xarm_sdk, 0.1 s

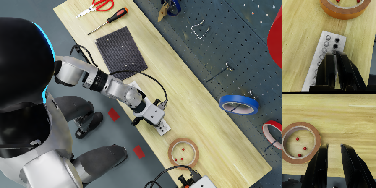R 264 -324 102, 70 7 -71, 10 -99 -1, 17. L 263 -108 30, 26 -65 -71, -93 -36 -1, 5. Camera 144 -193 873, 15 23 -96, 85 -53 0
right.set_servo_cartesian([263.8, -324.1, 102.3, -179.5, -44.6, 5.4])
right.set_gripper_position(174)
left.set_servo_cartesian([263.0, -108.0, 29.5, -178.9, -44.6, -69.9])
left.set_gripper_position(50)

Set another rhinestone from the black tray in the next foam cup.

right.set_servo_cartesian([263.9, -324.0, 102.3, -179.4, -44.6, 5.3])
right.set_gripper_position(173)
left.set_servo_cartesian([263.2, -108.3, 29.8, -178.9, -44.7, -70.1])
left.set_gripper_position(0)
